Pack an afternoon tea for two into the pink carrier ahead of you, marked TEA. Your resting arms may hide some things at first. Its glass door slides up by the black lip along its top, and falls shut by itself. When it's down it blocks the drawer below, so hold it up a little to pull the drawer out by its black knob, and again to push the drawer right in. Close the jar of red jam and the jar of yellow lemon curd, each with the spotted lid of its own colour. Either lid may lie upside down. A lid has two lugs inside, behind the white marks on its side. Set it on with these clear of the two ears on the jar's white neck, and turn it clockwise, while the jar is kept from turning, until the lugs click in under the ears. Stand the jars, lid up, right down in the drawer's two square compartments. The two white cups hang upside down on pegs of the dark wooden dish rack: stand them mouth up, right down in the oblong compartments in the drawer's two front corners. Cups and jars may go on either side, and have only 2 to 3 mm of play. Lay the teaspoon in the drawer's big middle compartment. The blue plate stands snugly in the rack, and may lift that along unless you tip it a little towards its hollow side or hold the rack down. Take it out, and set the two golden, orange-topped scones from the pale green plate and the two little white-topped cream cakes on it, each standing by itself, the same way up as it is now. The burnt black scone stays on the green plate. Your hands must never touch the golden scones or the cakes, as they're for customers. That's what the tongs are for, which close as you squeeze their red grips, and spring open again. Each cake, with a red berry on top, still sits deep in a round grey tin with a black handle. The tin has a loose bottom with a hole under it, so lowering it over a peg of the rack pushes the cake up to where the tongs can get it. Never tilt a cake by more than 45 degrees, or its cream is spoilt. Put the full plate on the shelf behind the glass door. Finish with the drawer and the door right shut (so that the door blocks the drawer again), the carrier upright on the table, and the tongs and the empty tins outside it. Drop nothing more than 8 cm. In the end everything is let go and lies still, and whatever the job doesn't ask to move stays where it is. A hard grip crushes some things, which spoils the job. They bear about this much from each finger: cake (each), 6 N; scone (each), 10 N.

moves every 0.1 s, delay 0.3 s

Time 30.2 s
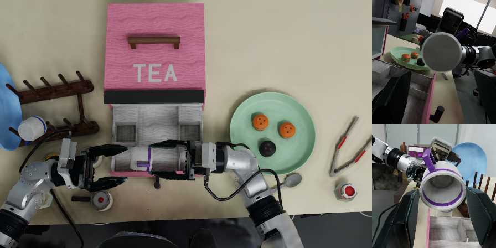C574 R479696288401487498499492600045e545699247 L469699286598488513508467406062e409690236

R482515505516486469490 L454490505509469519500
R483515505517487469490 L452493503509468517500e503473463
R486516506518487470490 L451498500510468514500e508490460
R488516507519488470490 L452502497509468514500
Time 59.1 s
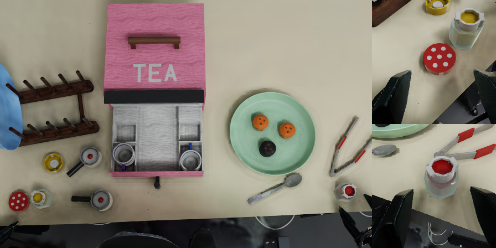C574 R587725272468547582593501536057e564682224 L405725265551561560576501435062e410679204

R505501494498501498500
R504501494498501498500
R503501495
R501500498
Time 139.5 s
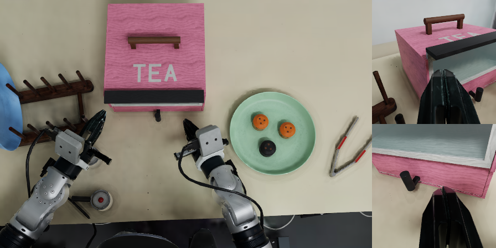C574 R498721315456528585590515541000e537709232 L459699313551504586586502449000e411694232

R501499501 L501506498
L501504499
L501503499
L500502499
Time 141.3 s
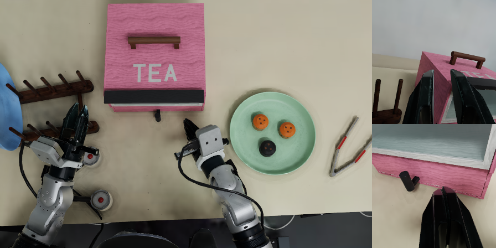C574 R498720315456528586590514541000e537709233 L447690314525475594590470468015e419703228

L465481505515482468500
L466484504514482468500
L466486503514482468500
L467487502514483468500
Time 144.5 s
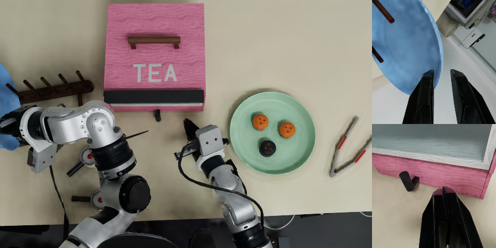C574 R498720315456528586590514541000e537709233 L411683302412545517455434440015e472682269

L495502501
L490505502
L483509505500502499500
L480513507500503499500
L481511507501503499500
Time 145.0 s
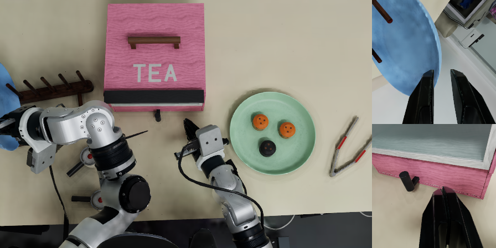C574 R498720315456528586590514541000e537709233 L411683302412545516455434439015e472682269

L485510507501503498500e495501502
L491507505e501497501
L495507503
L497505502500500499485
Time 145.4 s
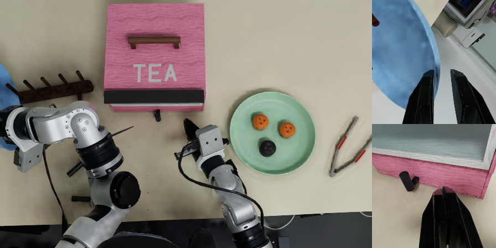C574 R498720315456528586590514541000e537709233 L403686303412544517455434440015e467684270

L499503502500500499485
L499502501
L500502501
L500502501
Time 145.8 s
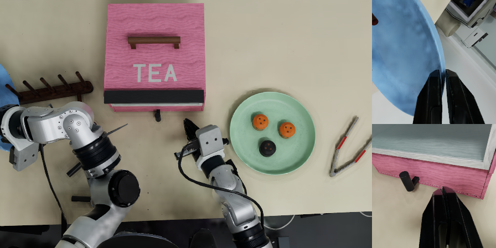C574 R498720315456528586590514541000e537709233 L401687304412545518454434441004e467684271

L500502501
L500502501
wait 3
R508496501500502500540 L503499501500501502498
R515492502500505499540 L504497502499500504498
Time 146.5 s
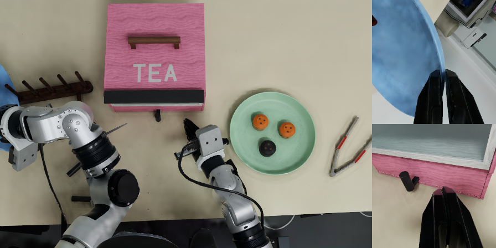C574 R498720315456528586590514541000e537709232 L401687304412545517454434440004e467684271

R535490502499512498540 L506491502499500506498
R550490501498517498539 L507486502498500507498
R564494500496521497526 L505479500499500507498
R569497500494522498511 L502474498499499506498
R573501498493523498500 L500472497499499505498e507483503
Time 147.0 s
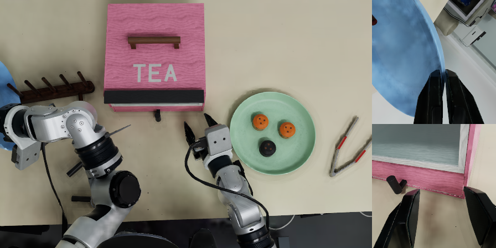C574 R506718316465529589594512533051e539708231 L403687305412543518455433441004e468683271

R574503497493523499500 L499475497498499504498e506481504
R575504494493524499500 L498476496498499503498
R576505492493524499500 L497476496497498503498
R576506489492525500500 L498476497497498503498
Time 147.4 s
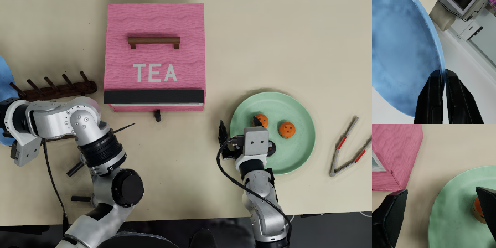C574 R527717315487535593599510510069e542707227 L404681305410540519457432441004e469680271

R576505487492525500500 L498476497498499503498
R576506484492525501500 L499476496497498505498
R575506482492525501500 L499475496495498508498
R570512479490525501500 L501476496490496517498
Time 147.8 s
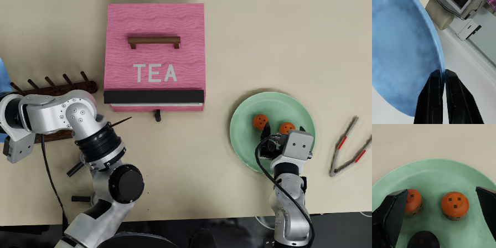C574 R555718312517543589597508477069e545705226 L404673305410540519457432441003e470674273

R566517476489525502500 L503476495487494525498
R550518479490519502500 L506475494484493534498
R536516482492514501500 L509473494483492538498
R520510489494508500500 L512473495483492541498
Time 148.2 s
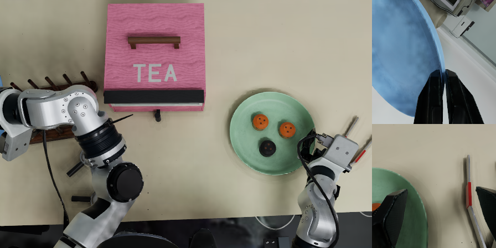C574 R577719307539549578588506453069e547704228 L404667305408535516462427443003e471671273

R511504494497504499500 L514471496483492541498
R506500497 L517474497484493541498e496525490
R505500497 L519476498484494541498e494524490
R504500497 L521478498485494541498
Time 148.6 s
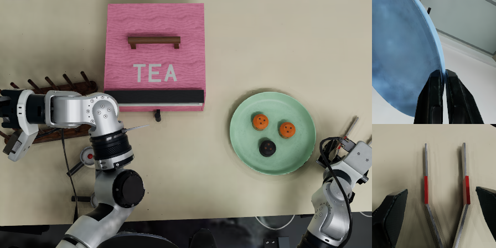C574 R590725301550558565578503437069e549702230 L406662303400492504506408462003e469682270

R504500497 L522482499485494541498
R503500498 L525483498486495542498
R503500499 L528487497487495541498
R502500499 L531490497487496541498
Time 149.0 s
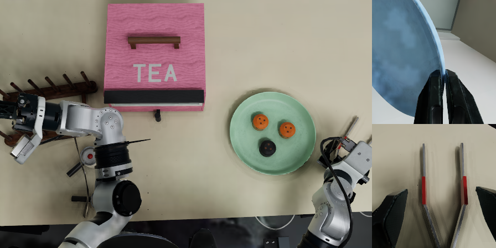C574 R591725300551558564577502437069e549702230 L411656302414448503550416482003e466692266

L533491495488496542498
L534496495488496542498
L536497495489497543498
L536503494489497542498e479514480
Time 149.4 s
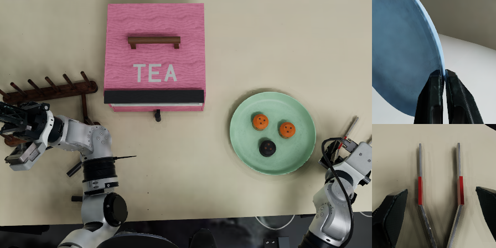C574 R591725300552558563577501436069e549702230 L418654302447416511585447497003e458701261

L536507493489498542498e479512479
L535512493489498542498
L533516492489498542498
L534521492490499541498
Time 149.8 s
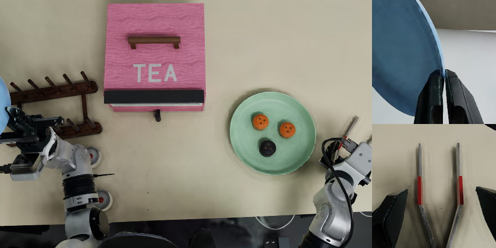C574 R591725300552558563577501436069e549702230 L429655300494403523600494504003e449707254

L533524491491500541498
L531527490492501541498
L529529489492502541498
L527532489493503541498
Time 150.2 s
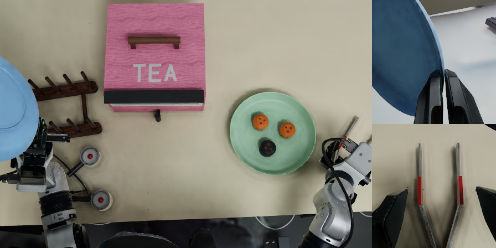C574 R591725300552558563577501436069e549702230 L441662298541416535590544501003e439710247

L524533489493504541498
L522535489494504541498
L520536489494505540498e483491492
L517537489495506540498
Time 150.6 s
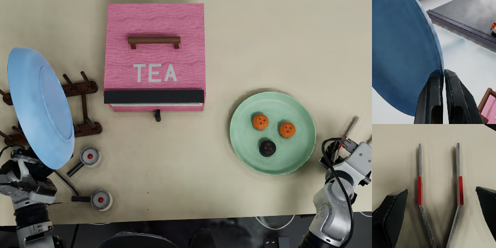C574 R591725300552558563577501436069e549702230 L452673294578450537556582491003e429708241

L514538489495506540498
L511540489496506540498
L510541489496507539498
L507542489496507540498e482482500
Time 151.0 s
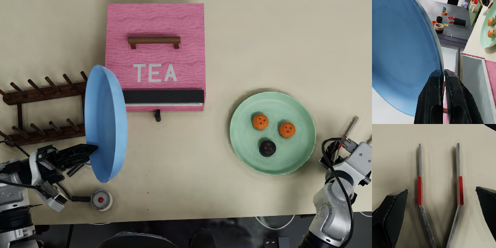C574 R591725300552558563577501436069e549702230 L460686290595497530508598483003e422704240

L505543490497507540498e482480502
L503544492497506539498
L502543493498506537498
L498538495499503531498
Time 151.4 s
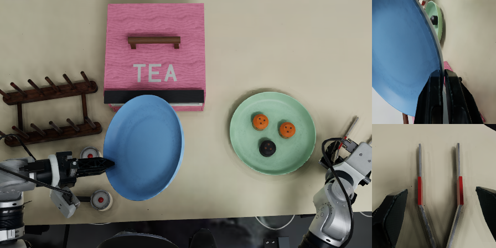C574 R591725300552558563577501436069e549702230 L464700286590539519464591481003e417700240

L496534497500502525498e496492505
L496527501501500514498e496494501
L497523503501499507498
L499519504
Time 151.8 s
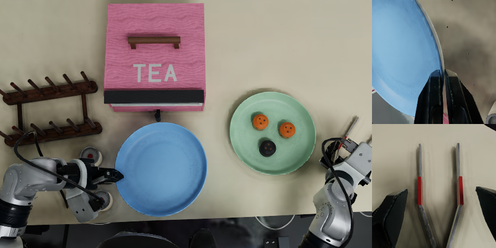C574 R591725300552558563577501436069e549702230 L465717282562578509423562485003e415696243

L497518504502497500498
L496513504502497499498
L496507505502497499498
L495501507502497499498
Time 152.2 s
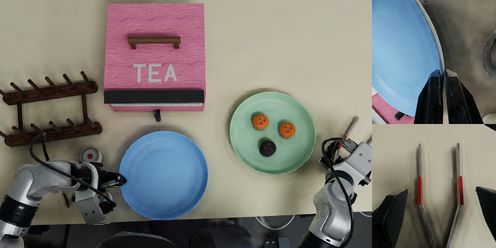C574 R591725300552558563577501436069e549702230 L465727281553584507417554486003e415696244

L494500505502497500498
L494499505502497501498
L495499504502497501498
L494499504501497501498
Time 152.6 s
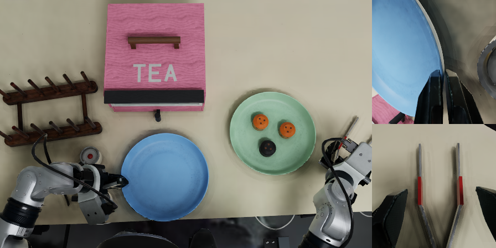C574 R591725300552558563577501436069e549702230 L466730281555583507418555486003e416697243

L494499504501497500498
L495498504
L497499503
hold
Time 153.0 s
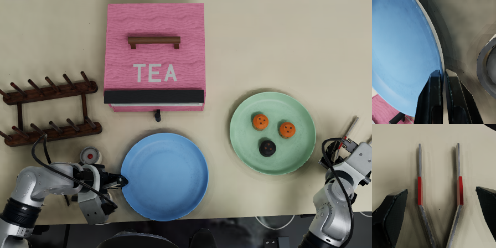C574 R591725300552558563577501436069e549702230 L466730281554583508418555487003e416698243

hold
hold
hold
hold
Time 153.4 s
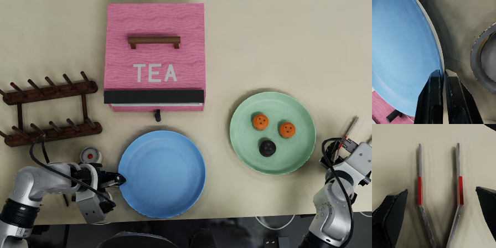C574 R591725300552558563577501436069e549702230 L464730282554584510418555485003e416698243

R502503504 L501499500500500500514
R504506507 L501499500500500500511
R507511511 L501499499500500500507
R509513513500499500500
R509513512 L498496498
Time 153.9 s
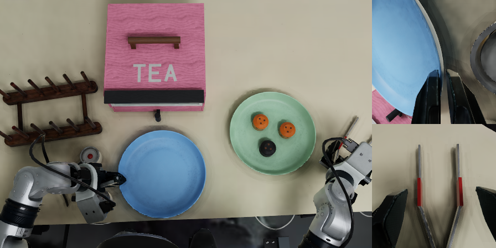C574 R592725300552557563577501436069e549702231 L464730282554584510418555485010e416698243

R508512510499498500500 L495492498
R504508507 L490483498499499499500
R502505504 L486476498
R500502503500500500478 L482474497493494495517
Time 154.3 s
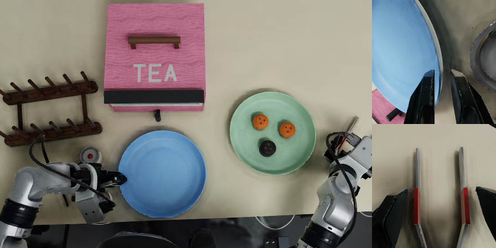C574 R595729304551557564577502436069e550701234 L464729282553584510417554485014e415697242

R500500503500500500478 L480475497488489491517
R500500502500500500487 L478481495480482487509
L477486493476478486500e486474488
L478491491473476486500e488474487
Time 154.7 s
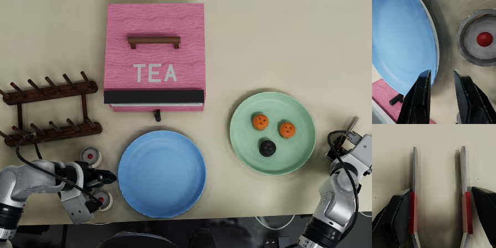C574 R596731305551558564577502437055e550700235 L458722281554584508419555480025e411691241

L480494490472475486500
R499500501500499500507 L482497490472473487500
L481498491473472489500
L480499493473472491500
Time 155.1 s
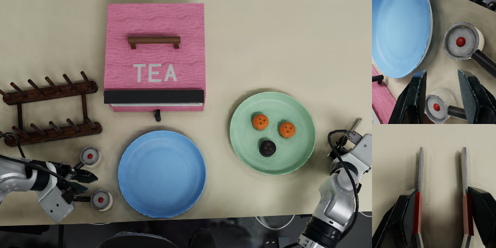C574 R596731305551558564577502437050e550700236 L449718278563578499435552444030e406682237

L480499494473472492500
L481502494474473494500
L482505493474474495500
L486506496480480496500
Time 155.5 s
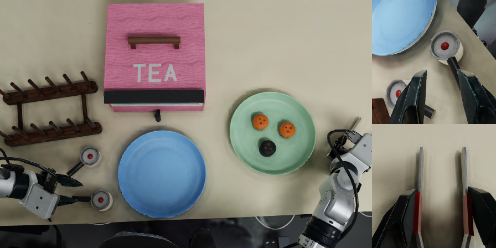C574 R596731306551558564578502437050e550700236 L443718274572569495464532412030e404676232

L489506498486485497500
L493504500492492499500
L495502499496496500500
L496501500
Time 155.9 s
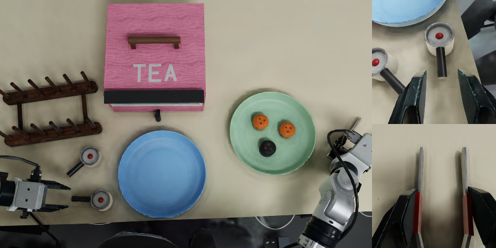C574 R596731306550558564578502437050e550700236 L438720271576565497490506401030e403672230

L497501501
L497500501
L497500501e500495502
L497500500
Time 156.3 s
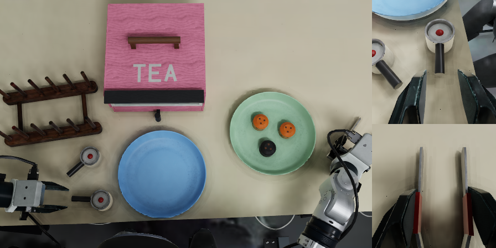C574 R596731306550558564578502437050e550700236 L437721271577564497495501400030e403672230

hold
hold
hold
R500495500 L504504501
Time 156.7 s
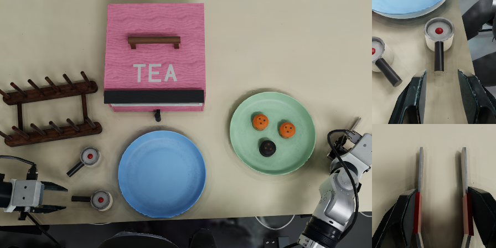C574 R596731306550558564578502437050e550700236 L436721271577564496495500400030e403671230

R500490500 L508507501
R494480501500497500500 L513512501500501500500
R489473502501495500500 L516516499
R470470505501486501500 L515516499499503500500
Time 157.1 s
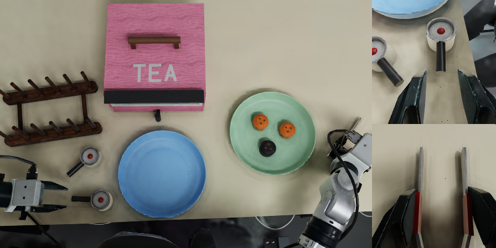C574 R596730306550558564578501438050e551700236 L437721272577564498496501400030e403672230

R454470507502478502500 L512514498499503501500
R437474507501470501500 L508510499
R427479506500467501500 L504507498
R419486502498465501500 L503504498500502501470
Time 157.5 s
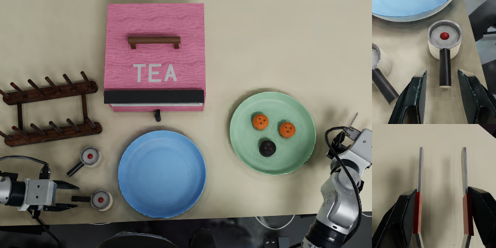C574 R590722307544558569584501446050e552699234 L442725272578562497495502400030e403676231

R417492498497465502500 L502502498500502500470
R417496494497466502500 L501501498500501500485
R418498491496467502500 L501501499500501501490
R419498489497468503500 L501501499500501501490
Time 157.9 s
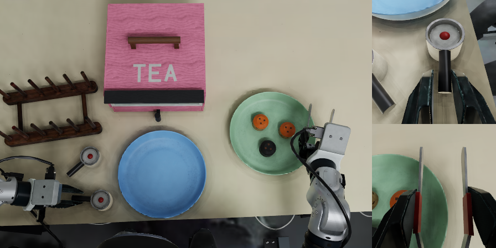C574 R566715309514559580598501482050e554698231 L443727272578563496495501400014e404678231

R419497487497468503500 L500501499500501501490
R420498484497469504500
R419498482497469504500e496497520
R420498482497470505500e493496525
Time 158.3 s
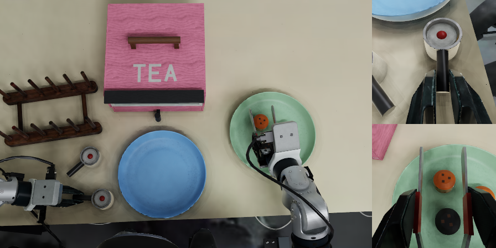C574 R538714307482562577598503521050e554697234 L444727272578563496494501400012e404678231

R419496484497471505500
R419494490498473505500
R421495492498474503500
R425494494498476498500
